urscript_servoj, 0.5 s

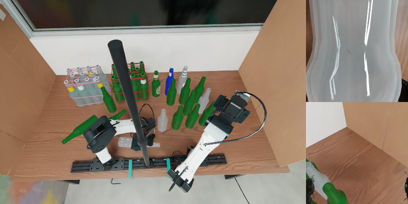R joints -45 43 73 -53 -2 0, 168 -410 405, 67 -64 -38, -69 -72 0, 91. L joints -56 96 50 -55 0 43, 124 73 30, -10 15 -98, -98 13 12, 90. Camera -200 -23 1008, 55 -1 -84, -4 -100 -1
servoj([-0.7769, 0.7518, 1.2697, -0.9211, -0.0368, 0.0072]) # right
rq_move(3) # right
servoj([-0.9744, 1.6712, 0.8754, -0.9517, 0.0037, 0.7471]) # left
rq_move(5) # left

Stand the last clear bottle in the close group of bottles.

rq_move(4) # right
servoj([-0.9744, 1.6766, 0.8753, -0.9521, 0.0065, 0.7470]) # left
rq_move(174) # left
